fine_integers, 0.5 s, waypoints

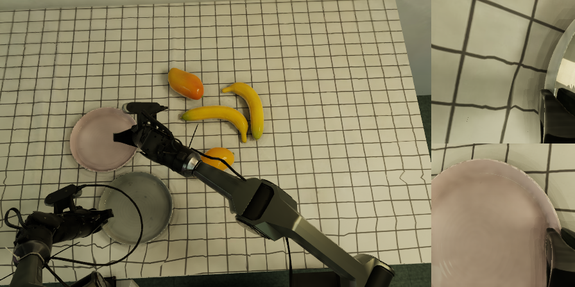R 399 216 21, 46 36 -81, 13 -93 -34, 3. L 170 300 25, 25 -26 -94, 25 -92 32, 7. Camera 23 19 972, 33 -1 -94, -3 -100 0
39895,21580,2062,-26830,-531,-6929,346,16989,29953,2467,28015,4112,3018,747

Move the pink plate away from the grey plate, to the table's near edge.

39175,18690,7719,-27400,-998,-6943,0,16905,30705,6228,28389,3261,3091,1804
